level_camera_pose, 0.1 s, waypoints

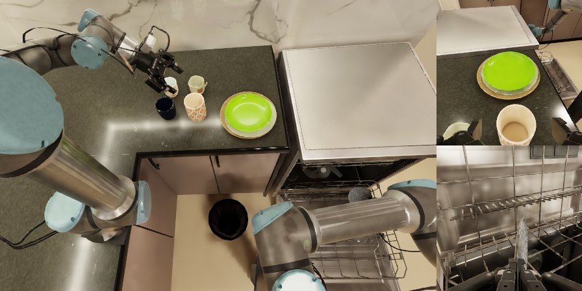R 723 1269 281, -40 84 37, -89 -45 6, 5. L -185 617 562, 69 72 -12, -17 0 -98, 87. Camera 1662, -6 89 44, 100 7 0
R681817320460584537411455506005 L454654390569572488483500402087

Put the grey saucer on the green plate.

R682815320460584537411455505000 L454654390569571488483500401088
